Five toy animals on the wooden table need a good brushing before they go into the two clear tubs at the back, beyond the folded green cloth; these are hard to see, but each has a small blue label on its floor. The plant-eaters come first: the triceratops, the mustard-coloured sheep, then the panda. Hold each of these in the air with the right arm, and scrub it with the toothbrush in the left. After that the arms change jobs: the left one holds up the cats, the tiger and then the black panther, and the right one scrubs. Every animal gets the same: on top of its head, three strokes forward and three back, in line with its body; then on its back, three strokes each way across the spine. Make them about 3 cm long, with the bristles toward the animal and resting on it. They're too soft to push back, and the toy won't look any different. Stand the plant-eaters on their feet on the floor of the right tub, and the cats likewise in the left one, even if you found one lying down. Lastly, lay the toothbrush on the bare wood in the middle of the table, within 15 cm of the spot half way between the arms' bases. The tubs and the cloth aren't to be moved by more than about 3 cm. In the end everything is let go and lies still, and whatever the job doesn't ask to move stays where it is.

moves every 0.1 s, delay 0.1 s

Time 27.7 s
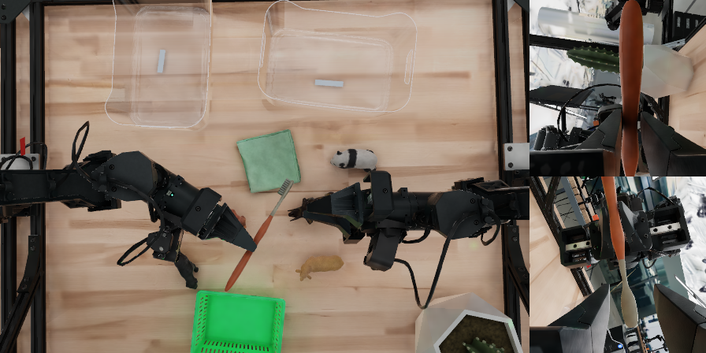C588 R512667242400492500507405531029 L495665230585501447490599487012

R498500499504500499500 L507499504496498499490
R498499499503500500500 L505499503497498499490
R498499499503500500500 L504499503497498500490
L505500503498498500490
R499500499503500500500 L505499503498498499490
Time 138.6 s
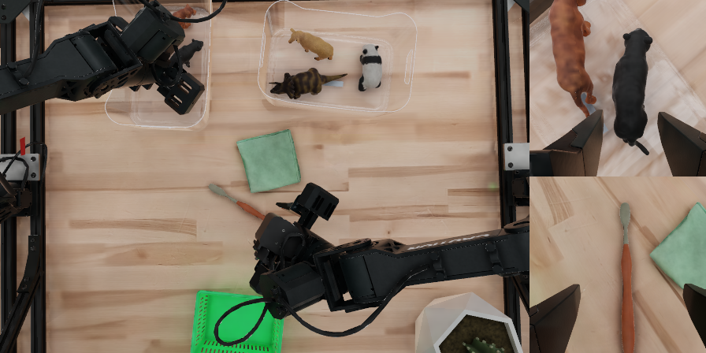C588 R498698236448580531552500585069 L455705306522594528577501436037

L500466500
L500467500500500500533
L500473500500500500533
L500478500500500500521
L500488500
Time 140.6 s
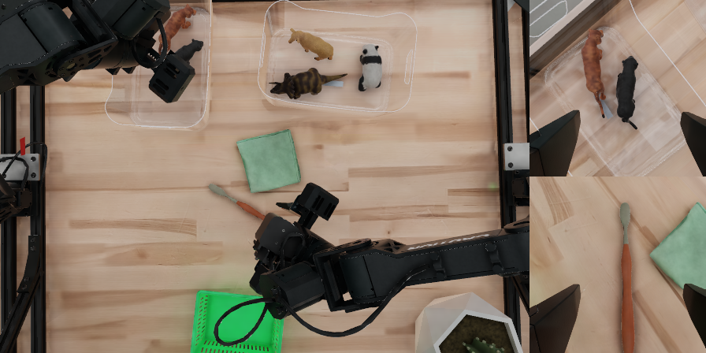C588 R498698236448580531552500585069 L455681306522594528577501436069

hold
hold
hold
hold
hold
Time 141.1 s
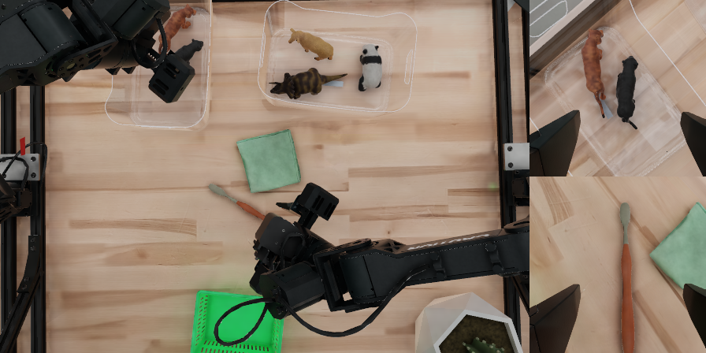C588 R498698236448580531552500585069 L455681306522594528577501436069

hold
hold
hold
hold
hold
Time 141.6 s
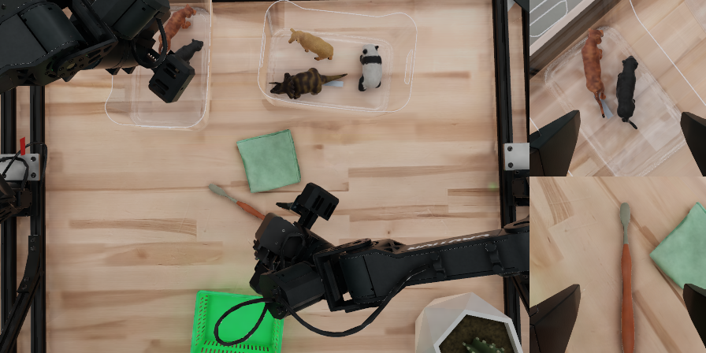C588 R498698236448580531552500585069 L455681306522594528577501436069

done
